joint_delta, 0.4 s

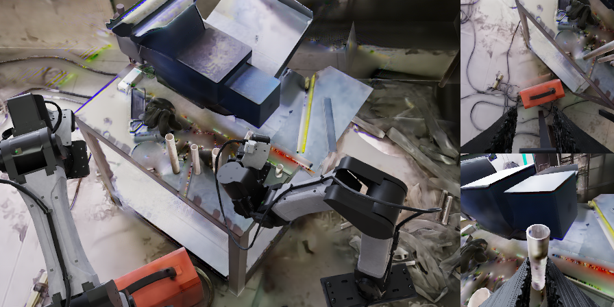R joints 53 102 44 31 60 38, 357 -54 132, 96 -18 -21, -23 -94 -24, 15. L joints 11 76 98 -85 6 11, 268 320 301, 45 0 -89, -2 -100 -1, 37. Camera -249 88 1106, 51 -9 -85, -17 -98 0

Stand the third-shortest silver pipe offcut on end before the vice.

R535587513550542445485 L500500500500500500501
